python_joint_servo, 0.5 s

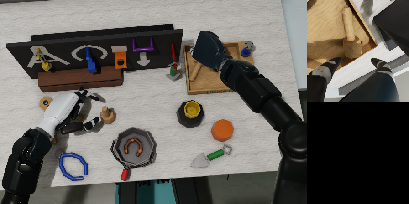R joints -81 -34 94 42 -41 -13 -2, 657 -154 94, 47 -2 -88, 51 82 26, 57, tips -5 54 202, 1 123 199, -12 80 139, -35 88 135, -57 99 133. L joints -32 38 -15 1 7 2 -30, 495 171 108, -4 -87 -50, 100 -5 1, 48, tips -17 72 180, -7 172 173, 5 111 123, 28 117 119, 51 127 115. Camera 150 28 1231, 30 -2 -95, -6 -100 0
right.servo_j([-1.420, -0.588, 1.649, 0.732, -0.711, -0.234, -0.034])
right.gripper.move(0.057)
right.move_thumb(-0.005, 0.054, 0.202)
right.move_index(0.001, 0.123, 0.199)
right.move_middle(-0.012, 0.080, 0.139)
right.move_ring(-0.035, 0.088, 0.135)
right.move_little(-0.057, 0.099, 0.133)
left.servo_j([-0.551, 0.659, -0.264, 0.011, 0.121, 0.039, -0.515])
left.gripper.move(0.048)
left.move_thumb(-0.017, 0.072, 0.180)
left.move_index(-0.007, 0.172, 0.173)
left.move_middle(0.005, 0.111, 0.123)
left.move_ring(0.028, 0.117, 0.119)
left.move_little(0.051, 0.127, 0.115)

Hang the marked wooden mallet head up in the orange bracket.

right.servo_j([-1.420, -0.588, 1.650, 0.731, -0.710, -0.234, -0.035])
right.gripper.move(0.062)
left.servo_j([-0.521, 0.590, -0.305, 0.060, 0.191, -0.009, -0.453])
left.gripper.move(0.045)
